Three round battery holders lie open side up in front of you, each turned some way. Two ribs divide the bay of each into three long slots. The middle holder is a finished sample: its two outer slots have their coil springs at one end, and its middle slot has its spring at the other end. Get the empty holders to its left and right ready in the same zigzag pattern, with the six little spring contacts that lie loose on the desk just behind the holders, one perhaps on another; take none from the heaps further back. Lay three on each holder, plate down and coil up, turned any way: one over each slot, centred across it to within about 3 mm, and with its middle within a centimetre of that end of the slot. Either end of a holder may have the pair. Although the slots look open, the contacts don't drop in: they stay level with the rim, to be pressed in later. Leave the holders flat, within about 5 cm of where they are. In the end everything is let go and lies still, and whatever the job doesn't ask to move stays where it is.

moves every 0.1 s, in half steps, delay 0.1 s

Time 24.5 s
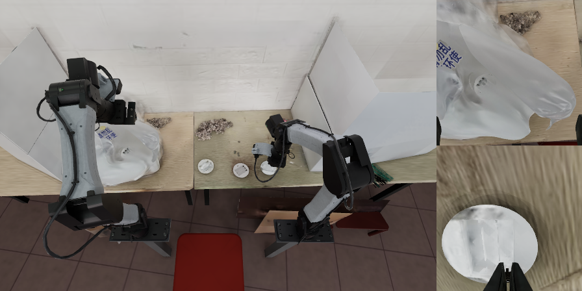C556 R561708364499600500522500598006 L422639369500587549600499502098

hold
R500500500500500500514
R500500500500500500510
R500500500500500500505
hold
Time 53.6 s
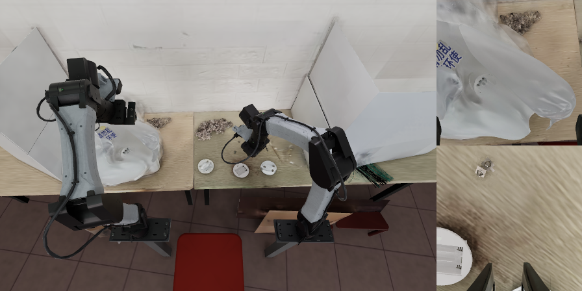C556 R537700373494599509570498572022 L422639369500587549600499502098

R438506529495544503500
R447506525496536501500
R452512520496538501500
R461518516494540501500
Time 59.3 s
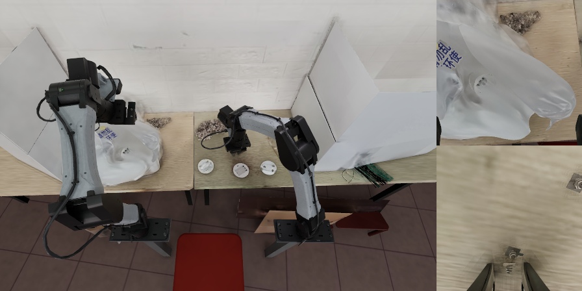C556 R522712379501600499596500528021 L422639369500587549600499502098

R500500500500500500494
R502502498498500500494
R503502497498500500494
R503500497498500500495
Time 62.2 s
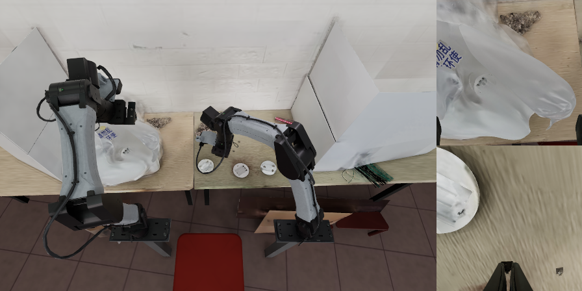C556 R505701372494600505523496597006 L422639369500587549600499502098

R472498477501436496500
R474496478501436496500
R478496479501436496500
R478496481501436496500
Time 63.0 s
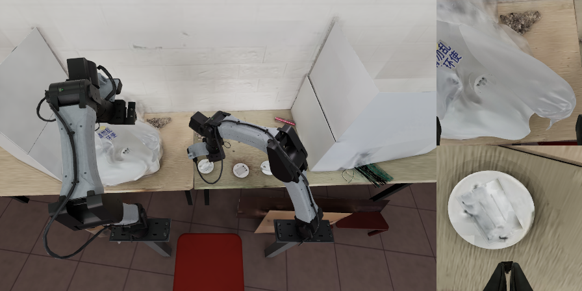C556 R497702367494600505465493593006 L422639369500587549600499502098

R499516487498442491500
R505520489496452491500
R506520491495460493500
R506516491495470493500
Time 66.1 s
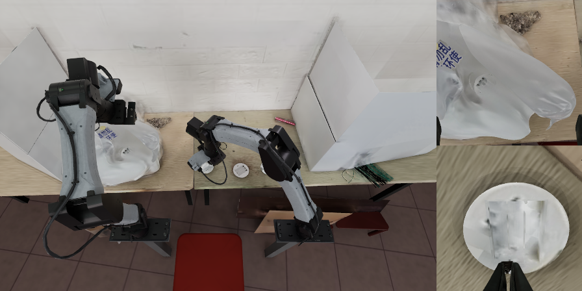C556 R496708365500600501433499574006 L422639369500587549600499502098

R504498493
R504498493
R504498493
R506498493
R505498495496498499500
R505498495
R505498495
R505498495
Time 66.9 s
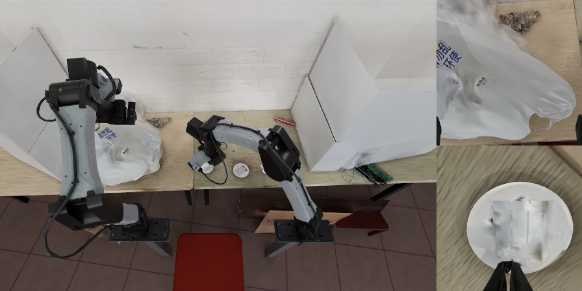C556 R497708365500600501432499574006 L422639369500587549600499502098

R503498497
R503498497
R503498497
R503498497
R503498497
R503498497
hold
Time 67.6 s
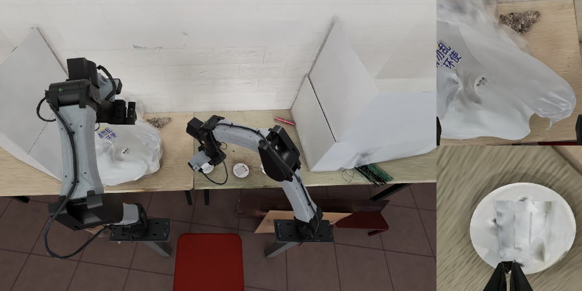C556 R497708365500600500432500573006 L422639369500587549600499502098

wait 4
R502498502
hold
R501498504
R501500504
R501498506
R501500506
R501498506
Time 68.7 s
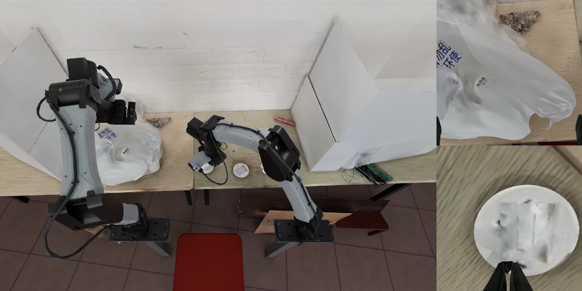C556 R497708364501600499431501573006 L422639369500587549600499502098

R500498508
R501498506
R498498508
R499498506
R499498506
R499500506
R498498508
R498498508
R499500506
R498500508
R498498508
R498498508
R499498506
R499500506
R498498508
R499500506
R499498506
R498498508
R498498508
R499498506
R498498508
R499498506
R499498506
R499500506
R496498507
R496498507
R496498509
R496498509
R496500509
R496500509
R496502509
R496502509
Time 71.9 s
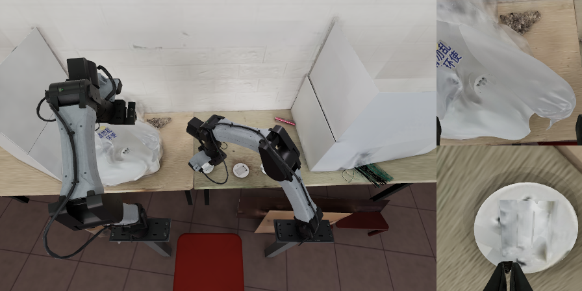C556 R497708364501600499431501573006 L422639369500587549600499502098

R498504508
R498504508
R498504508
R498504508
R498504508
R498504508
R499506504
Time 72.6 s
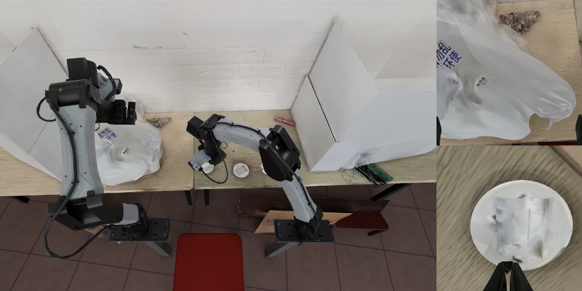C556 R497707365500600500432500573006 L422639369500587549600499502098

R500504502
hold
hold
hold
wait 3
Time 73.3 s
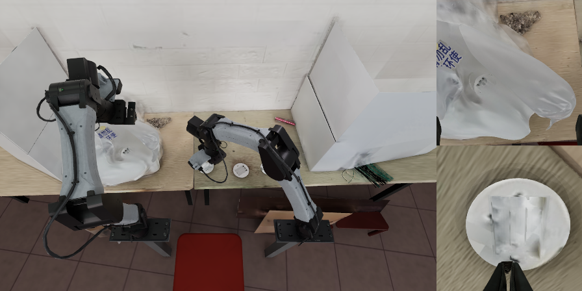C556 R497708366500600500432500573006 L422639369500587549600499502098

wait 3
R498500498
R499500496
R499500494
R499500494
R498500491
R500500492
R500500492
R499500494
R499500494
R500500492
R499500494
R499500494
R500500492
R500500492
R499500494
R500500492
R500500492
R499500494
R500500492
R500500492
R500500492
R499500494
R499500494
R499500494
R500502492
R499500494
R501500494
R499500494
R499500496
R499500496
R499500496
R499500496502500500514
R499500496502500500510
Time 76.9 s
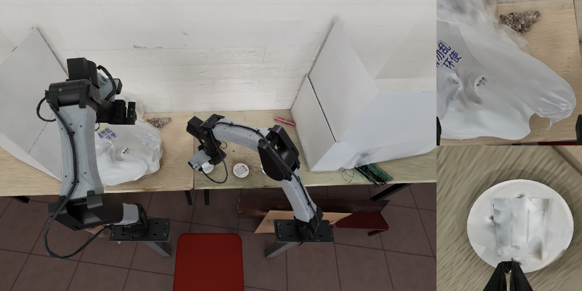C556 R497708365500600499432501573006 L422639369500587549600499502098

R499500496502500500505
R499498496
R498498498
R498496498
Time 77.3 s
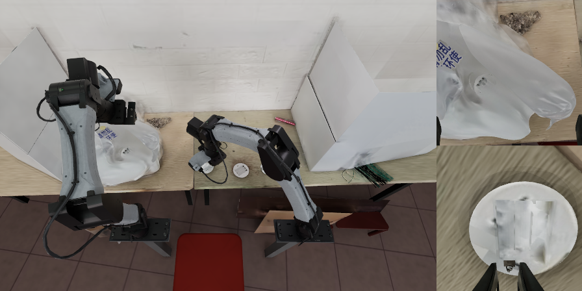C556 R497709365501600499431501573017 L422639369500587549600499502098

R498492502
R495466503506500508500
R490440506509500512500
R499442514511514513500
R508446520509526512500
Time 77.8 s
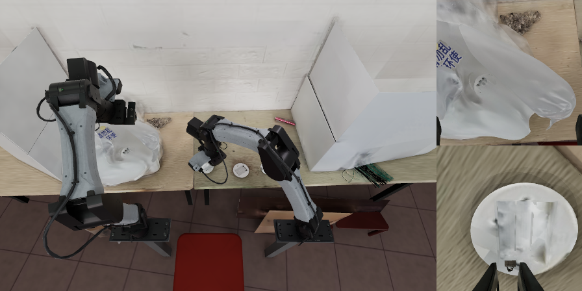C556 R497708365500600500432500573017 L422639369500587549600499502098

R531458536508542512506
R550474549506552510506
R568480563505556507500
R568476569506556510500
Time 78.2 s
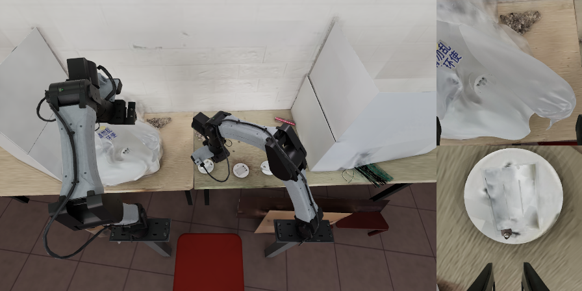C556 R500704367498600502442497581022 L422639369500587549600499502098

R549472554508542510500
R548472552508542510500
R548472552508542508500
R539474544508536508500
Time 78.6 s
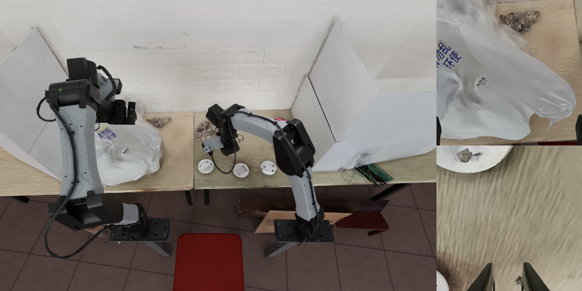C556 R512705377497600502466497594022 L422639369500587549600499502098

R540480542506540508500
R537484537506540508500
R529484533507538506500
R521492525505536505500
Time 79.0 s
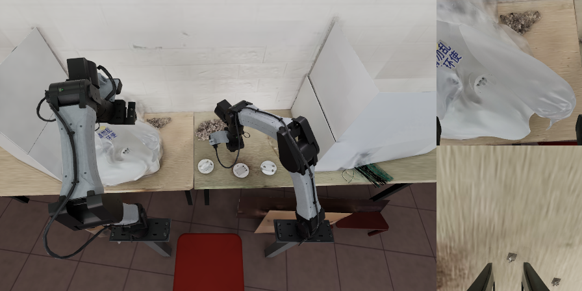C556 R518705382497600503482497598022 L422639369500587549600499502098

R511498517503532503500
R508502512502528502500
R506504508500522500500
R506508508500518500500
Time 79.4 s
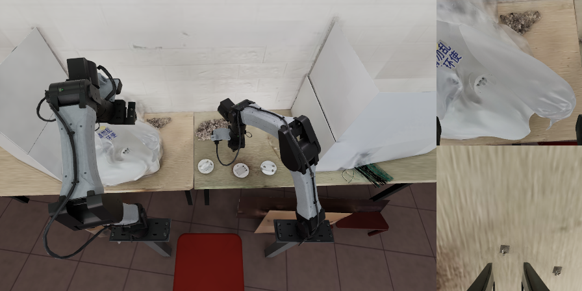C556 R520706384497600503497497600022 L422639369500587549600499502098

R507514506498514500500
R507520504497512497500
R509526504497510497500
R507524504497510497500
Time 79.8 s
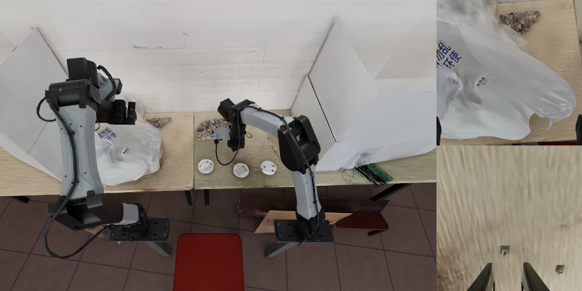C556 R521706384498600503502497600022 L422639369500587549600499502098

R507516506498508498500
R507512506498506498500
R507508506
R505508507
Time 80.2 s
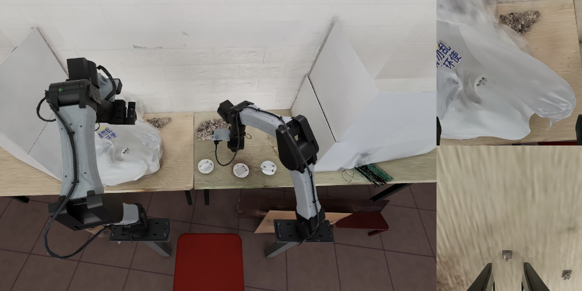C556 R521708383499600501504499600022 L422639369500587549600499502098

R505506507
R505506507
R505504507
R505502507
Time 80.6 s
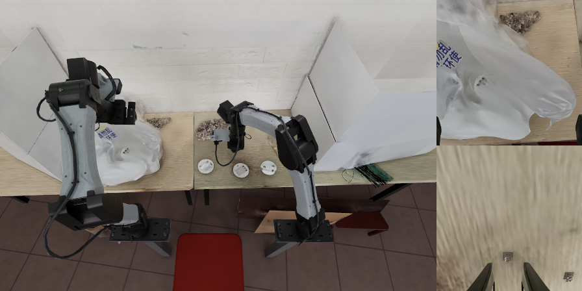C556 R521709383499600501504499600022 L422639369500587549600499502098

R505504507
R505502507
R505502507
R505502507
R505504507
R505502507
R505502507
R505502507
R505502507
R505502507
R505502507
R505502507
R503502507
R501500504
R499498504
R497496503
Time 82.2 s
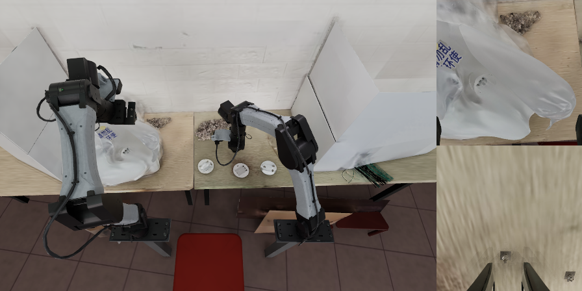C556 R522709384499600500506500600022 L422639369500587549600499502098

R497496503
R495498503502504500500
R492500500502508500500
R490502498502510500500
R486504497500512500500
R490508498500508500500
